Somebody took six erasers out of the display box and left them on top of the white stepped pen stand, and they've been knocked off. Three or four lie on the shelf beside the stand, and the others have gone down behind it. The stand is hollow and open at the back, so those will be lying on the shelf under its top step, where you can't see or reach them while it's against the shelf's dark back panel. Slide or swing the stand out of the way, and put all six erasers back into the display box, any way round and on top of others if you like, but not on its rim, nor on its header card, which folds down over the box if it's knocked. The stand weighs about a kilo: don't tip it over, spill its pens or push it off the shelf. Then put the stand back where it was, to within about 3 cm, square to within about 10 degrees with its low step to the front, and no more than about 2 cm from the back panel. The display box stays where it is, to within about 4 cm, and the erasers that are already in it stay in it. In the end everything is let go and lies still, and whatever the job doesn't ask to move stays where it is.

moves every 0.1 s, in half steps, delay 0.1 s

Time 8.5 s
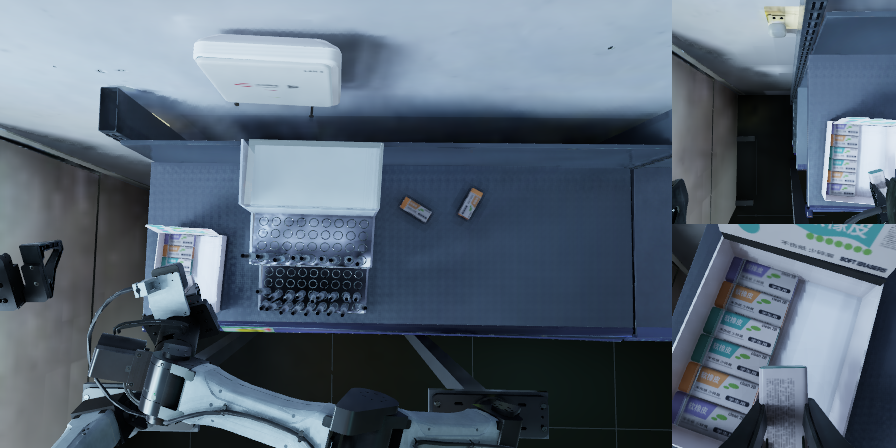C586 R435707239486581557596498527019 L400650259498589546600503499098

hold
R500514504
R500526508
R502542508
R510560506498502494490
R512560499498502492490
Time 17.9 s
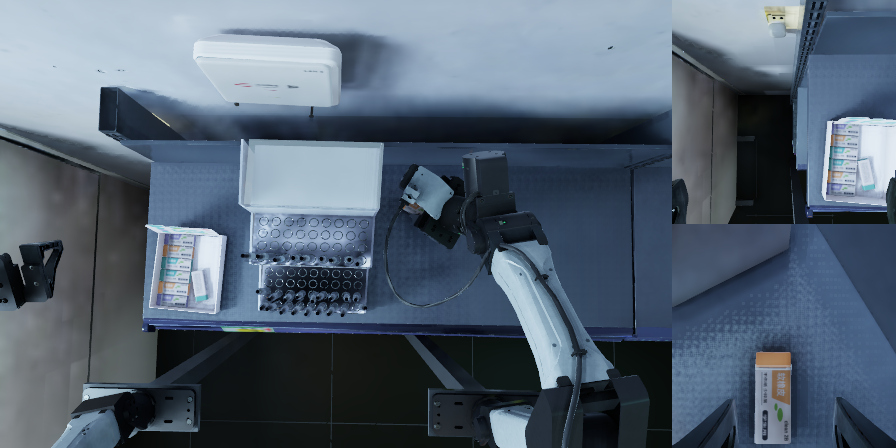C586 R534714275458588524549500587048 L400650259498589546600503499098

R497546486492504496500
R501532484492506496500
R505522484492506496500
R509518484492506496500
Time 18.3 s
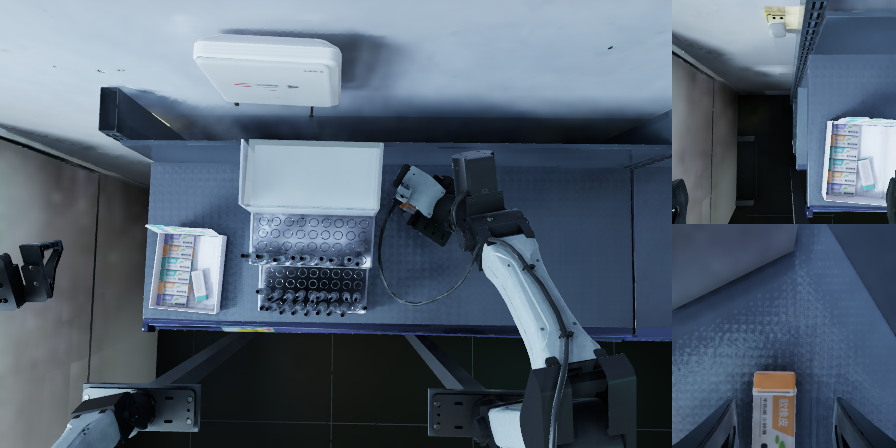C586 R532718276458588523548500588048 L400650259498589546600503499098

R509518486494506496500
R509518486494506496500
R511518485494506496500
R509514488494504496500
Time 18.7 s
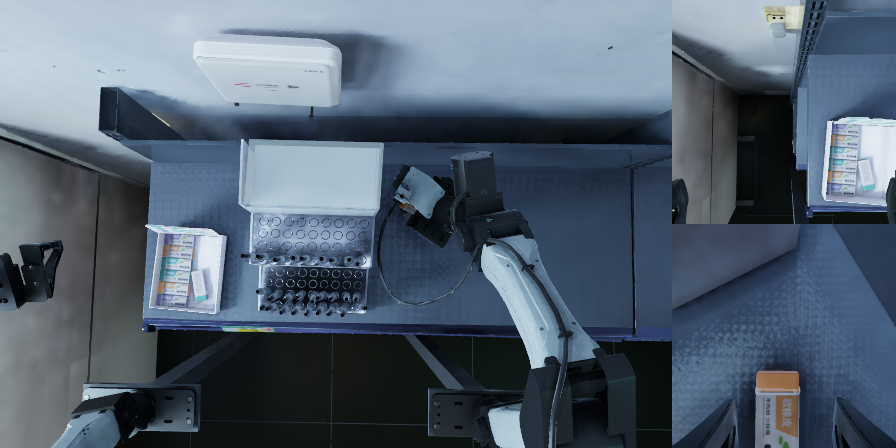C586 R533719275458588522549501587048 L400650259498589546600503499098

R508508494
R506504496
R504504496
R502502498
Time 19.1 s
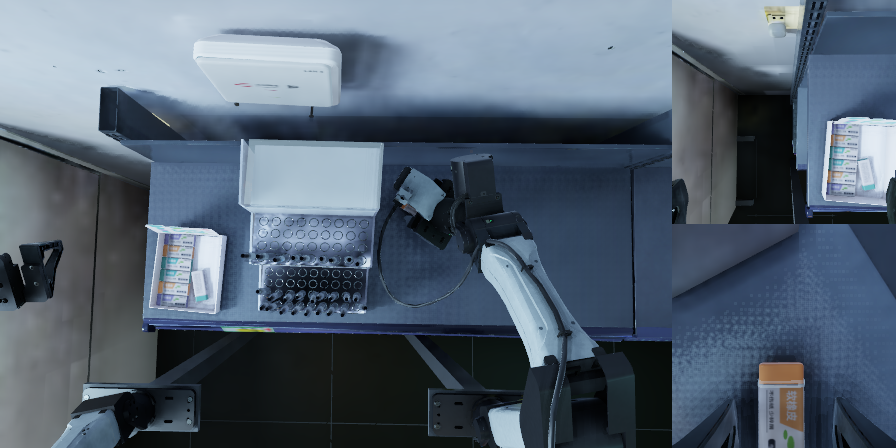C586 R533720274459589522550501587048 L400650259498589546600503499098

hold
hold
hold
hold
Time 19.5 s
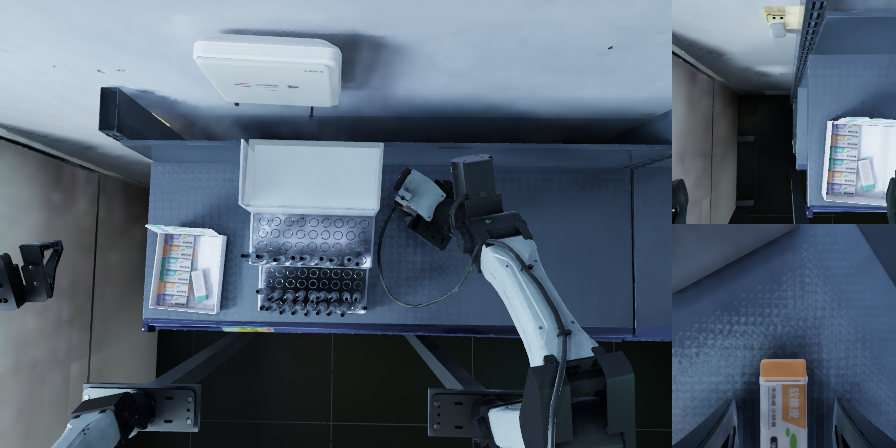C586 R533720274460589521550502586048 L400650259498589546600503499098

R500498502500500500460
R500498502500500500460
R500498502502500500473
R500498504502500500481
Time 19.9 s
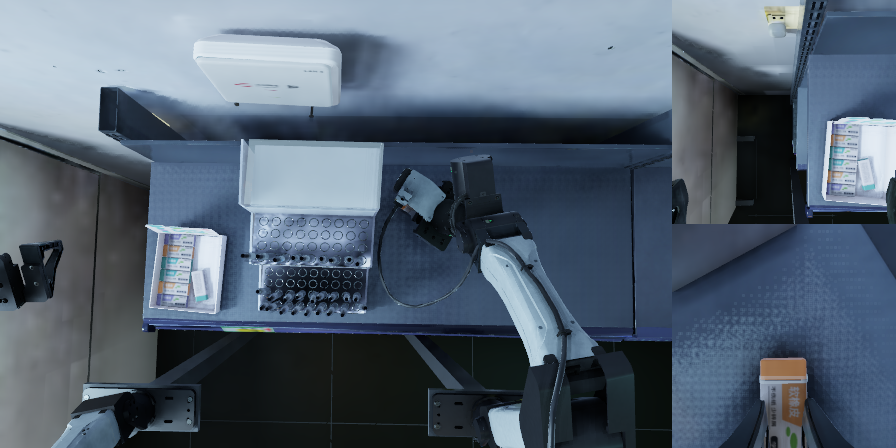C586 R533721273460589521550502586019 L400650259498589546600503499098

R500498502502500500481
R500498502502500500481
R508470498
R514442491
R516414455504502502490
R513392429512502503490
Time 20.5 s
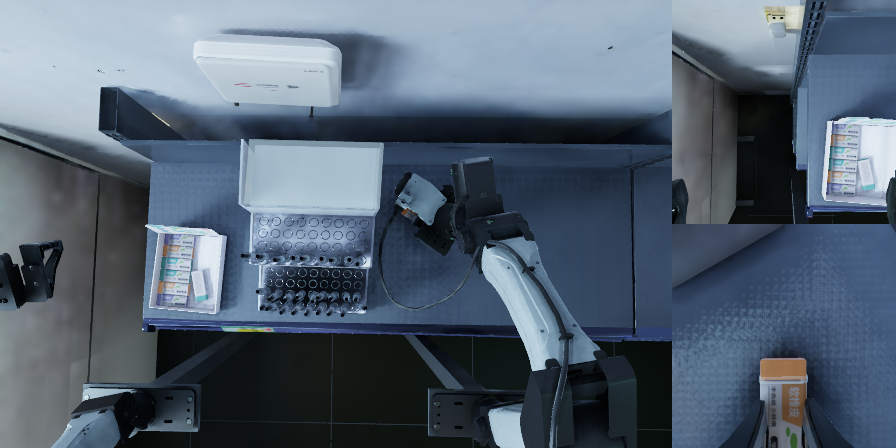C586 R534719269460590516550506586019 L400650259498589546600503499098

R510402401516506503490
R505434382510508504490
R500462374504510504490
R492474370502510504490
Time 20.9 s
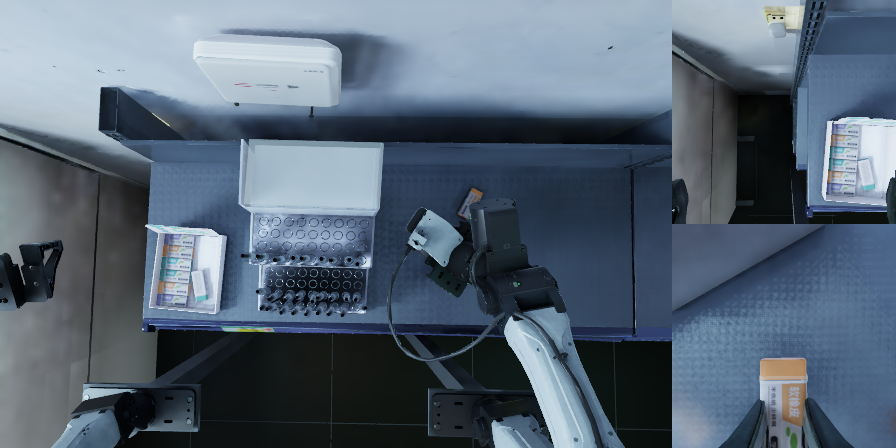C586 R536705253460589522552502585019 L400650259498589546600503499098

R482476375504512504490
R475478379504514502490
R463482396502516502490
R458486412500518502490
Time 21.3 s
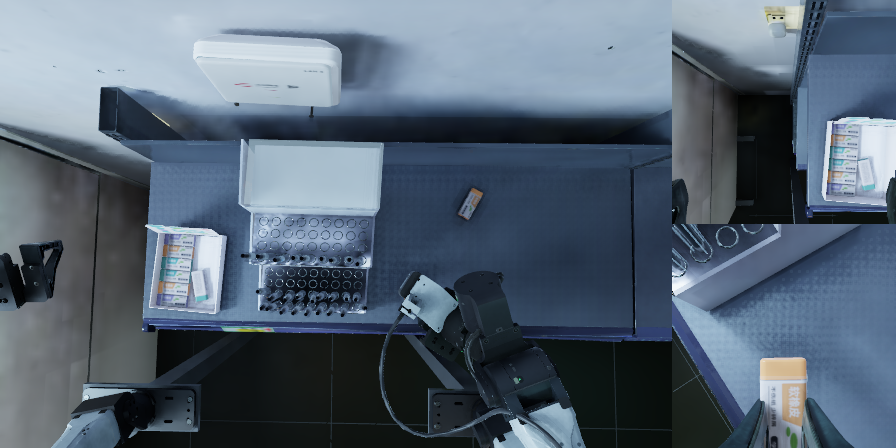C586 R532701231459588525552501585019 L400650259498589546600503499098

R457492430498522502490
R457496442498524502490
R450496452500526500490
R442496459502528500490
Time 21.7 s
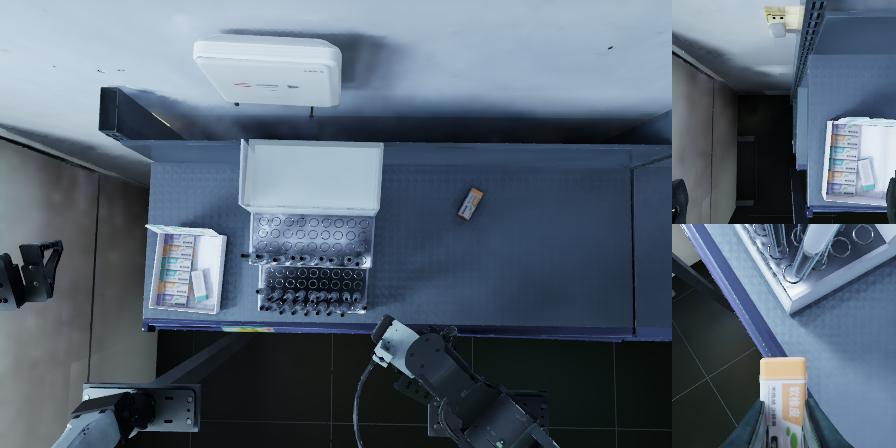C586 R522699217458588524552501585019 L400650259498589546600503499098

R425492469504530502490
R409484476504532506490
R385472485508532510490
R371470488509530512490
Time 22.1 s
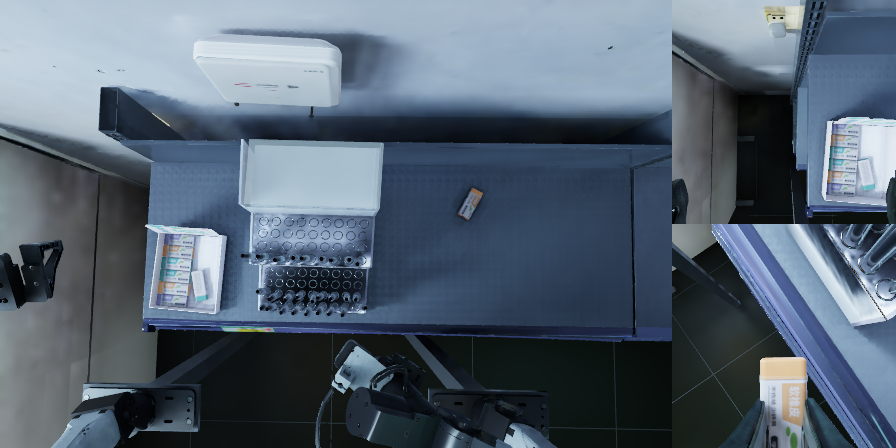C586 R506702207464590526557499582019 L400650259498589546600503499098

R358468494509528514490
R352472497509526512490
R348474507509524512490
R344474513509522514490
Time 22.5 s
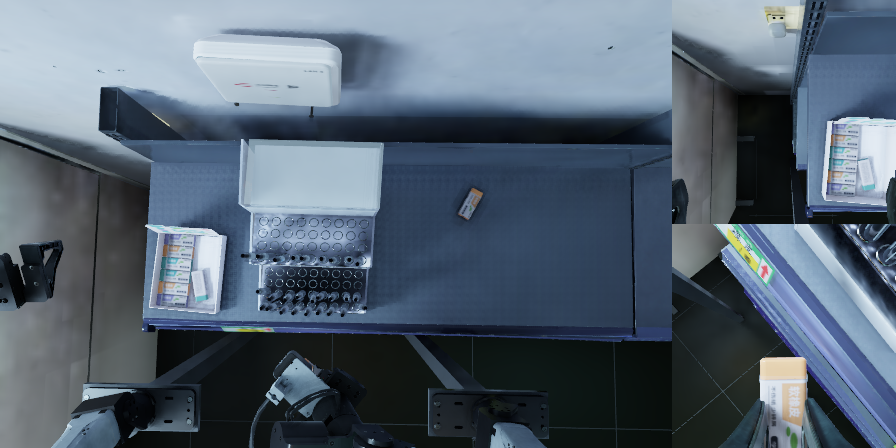C586 R482701204466589531564498577019 L400650259498589546600503499098

R349476529507520514490
R352478541507516512490
R362484558506514510490
R375488574508514508490
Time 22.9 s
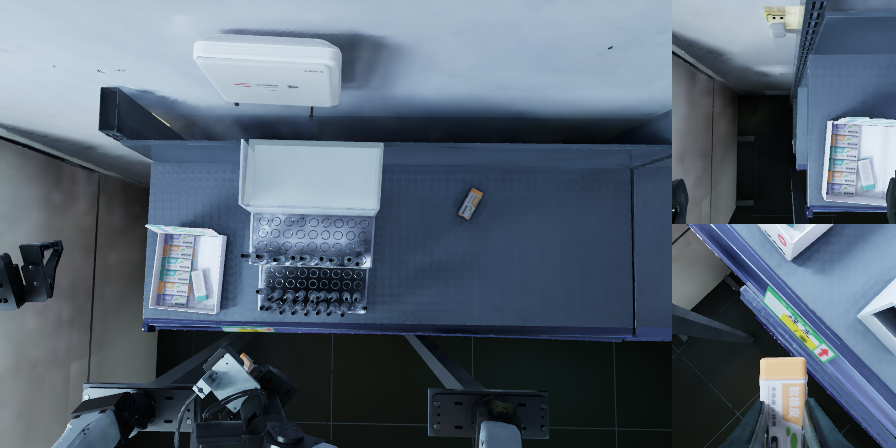C586 R460701207465587534569499573019 L400650259498589546600503499098

R394492595508514506490
R407494608508514506490
R422496604508510506490
R430498595508506504490
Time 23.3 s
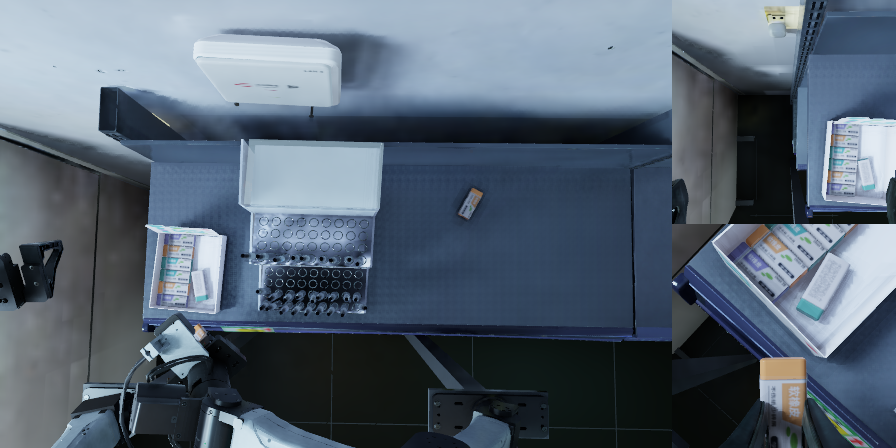C586 R441703220466586538574500567019 L400650259498589546600503499098

R438502585506502502490
R439506579
R447516570
R453526562
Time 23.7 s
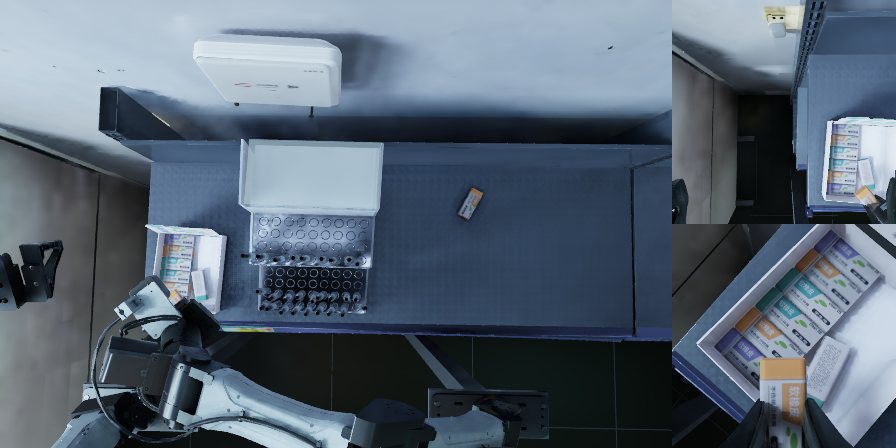C586 R431706233467585541577499564019 L400650259498589546600503499098

R468534541
R481536523
R489526513
R492518508
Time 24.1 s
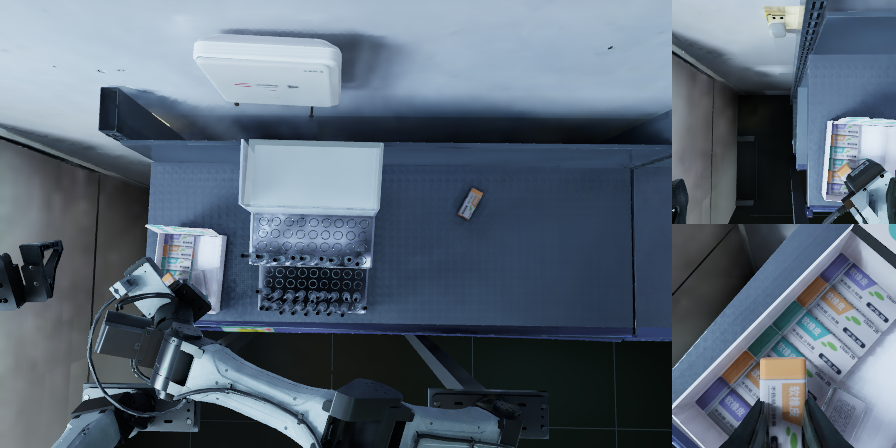C586 R426713239466585541576500565019 L400650259498589546600503499098

R500518506
R506516504
R504514506500498496514
R504512506500498498513
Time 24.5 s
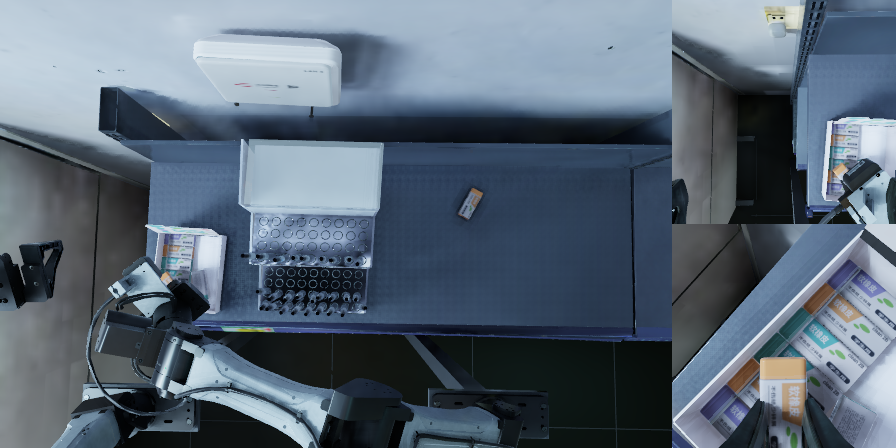C586 R425713239465584541576500565020 L400650259498589546600503499098

R502510506500498498510
R504510506
R504508506
R504508504
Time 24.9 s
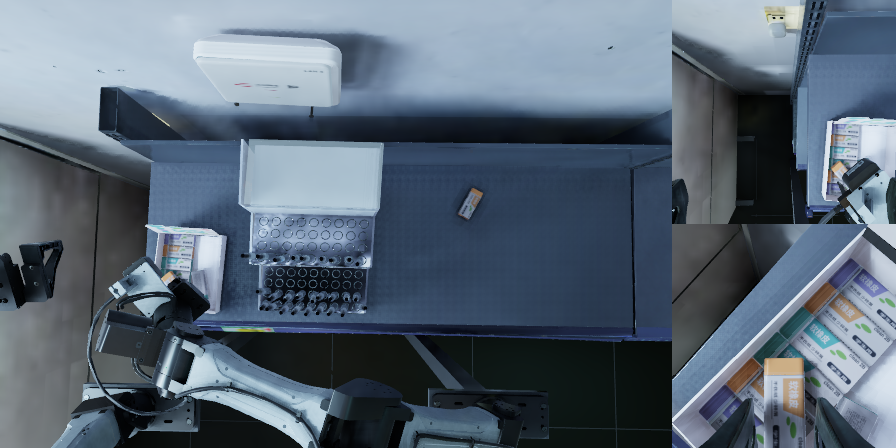C586 R425714239465584541576500565031 L400650259498589546600503499098

R502508504
R502506502
hold
hold
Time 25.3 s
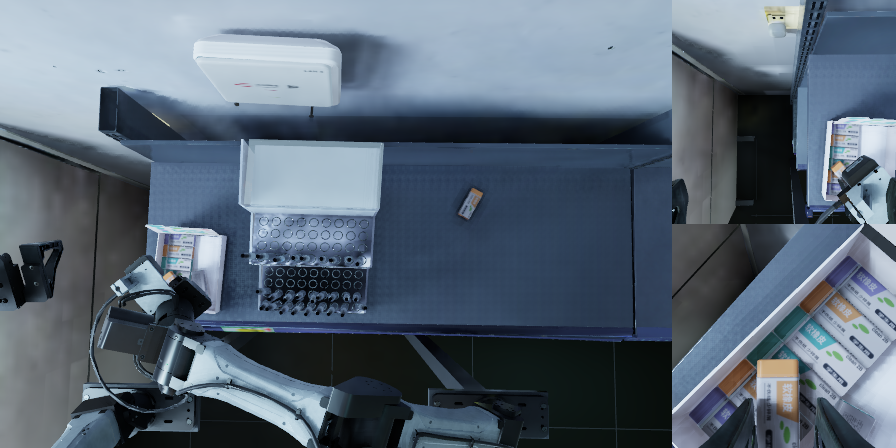C586 R426715239466585541575499566031 L400650259498589546600503499098

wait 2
R500470500
R500440498
R515412473
R524392449504502510500
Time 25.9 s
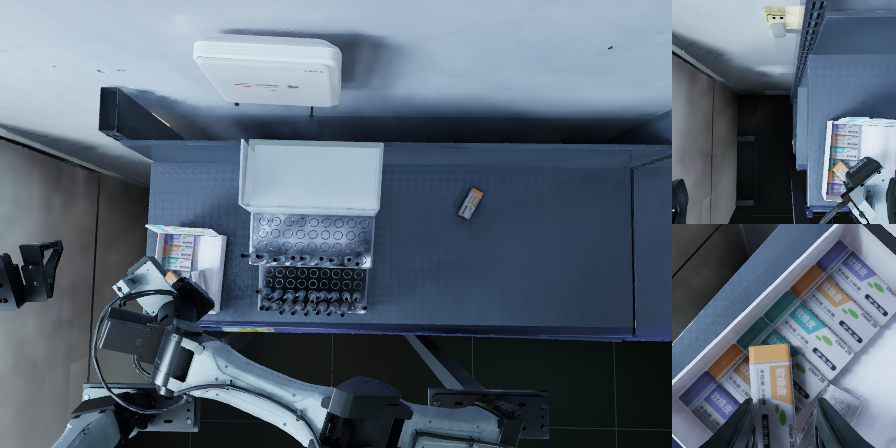C586 R428714239470587539575497566031 L400650259498589546600503499098

R547408426504502510500
R548410412505502514500
R556426405507510516518
R570446411507520512518
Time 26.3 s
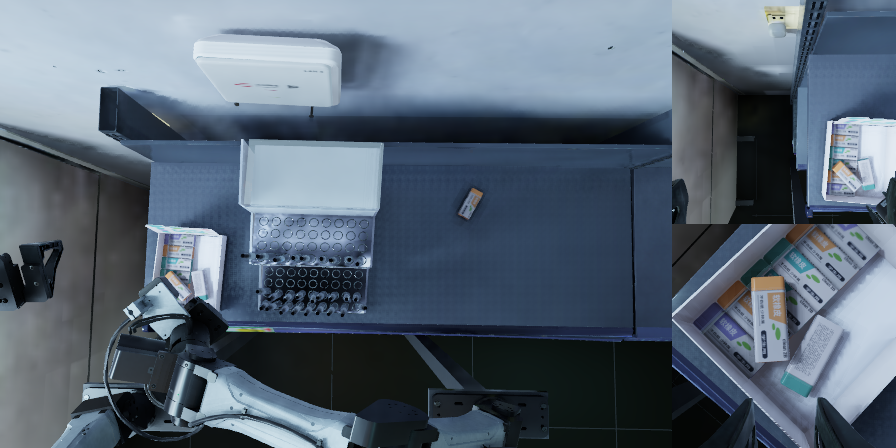C586 R437708228470588538575496566035 L400650259498589546600503499098

R597454422504532510509
R613452431507540512500
R626442448507544516500
R632438460507546518500
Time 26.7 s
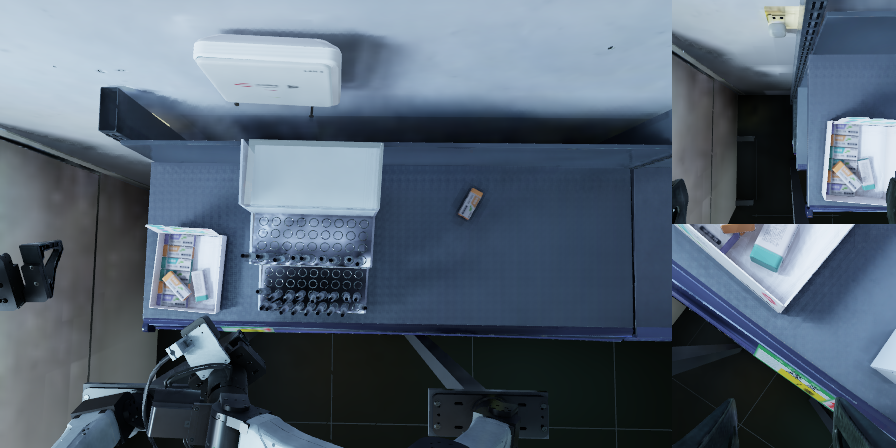C586 R455708214478589541581494558048 L400650259498589546600503499098

R641440472507546518500
R643446478507546516500
R644450486507546516500
R642452492507546516500
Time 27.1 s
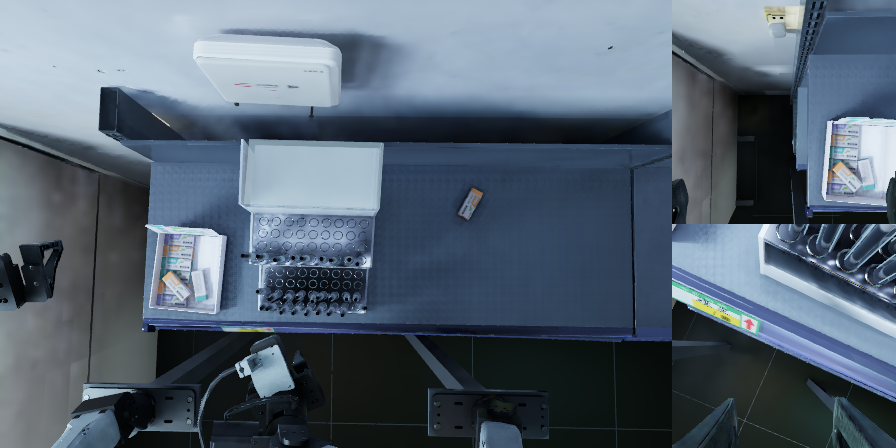C586 R480704209486588545591494540048 L400650259498589546600503499098

R642456506507546516500
R641460516507544516500
R638468538507542514500
R637474554507542514500
